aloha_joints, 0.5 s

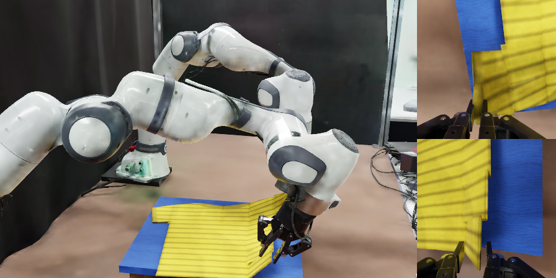R joints 29 46 -9 -67 23 92 -78, 573 -188 159, -42 13 -90, 91 9 -41, 32. L joints -19 39 -22 -78 20 111 48, 600 135 193, 1 8 -100, -100 4 0, 12. Camera 668 -1144 765, -24 92 -31, 97 25 0
[-0.337, 0.680, -0.389, -1.356, 0.345, 1.942, 0.841, 0.13, 0.515, 0.808, -0.164, -1.172, 0.399, 1.609, -1.358, 0.36]

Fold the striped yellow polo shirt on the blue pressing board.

[-0.345, 0.593, -0.370, -1.524, 0.409, 2.105, 0.769, 0.00, 0.533, 0.617, -0.132, -1.450, 0.455, 1.802, -1.401, 0.53]
